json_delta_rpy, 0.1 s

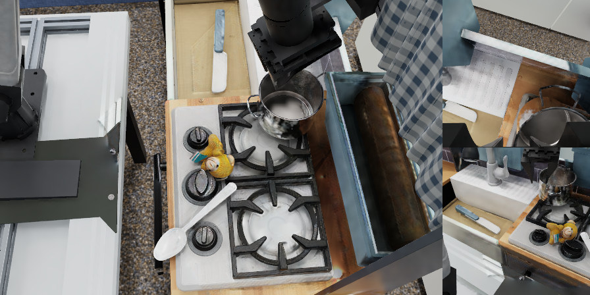R 392 27 224, 31 12 -94, 31 -95 -2, 34. Camera 280 -356 745, 4 46 -89, 100 -8 1

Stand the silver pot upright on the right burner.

{"arm": {"position": {"x": 0.6, "y": 0.2, "z": -0.1}, "rotation": {"roll": 0.0, "pitch": -0.1, "yaw": 0.0}}}
